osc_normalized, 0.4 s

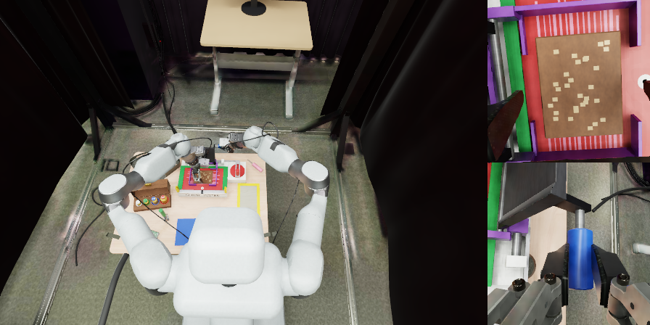R 693 92 176, 36 53 -76, 90 2 44, 20. L 558 189 91, 0 -21 -98, -100 -2 0, 95. Camera -104 -27 1366, 51 0 -86, 3 -100 2

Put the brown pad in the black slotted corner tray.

[0.000, 0.000, 0.000, 0.000, 0.000, 0.000, 0.85, 0.004, 0.000, -0.108, -0.001, -0.004, 0.002, -0.86]
